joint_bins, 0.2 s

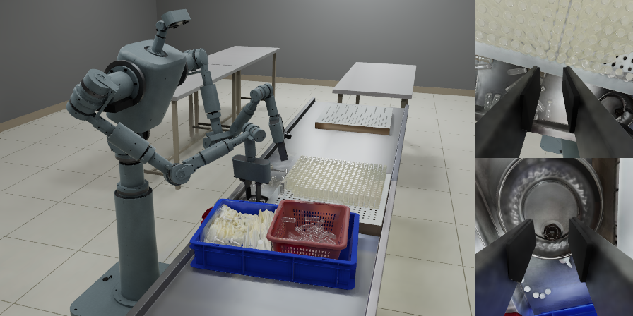R joints 162 -109 -131 -61 25 101 -32, 402 89 40, 3 14 -99, 99 -16 0, 36. L joints -128 -98 120 -121 12 128 -38, 469 307 153, 25 7 -97, 25 -97 0, 24. Camera 973 -1678 889, -32 88 -34, 94 34 0

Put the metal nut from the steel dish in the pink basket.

128 127 128 129 126 127 131 105 128 128 128 128 128 128 128 71
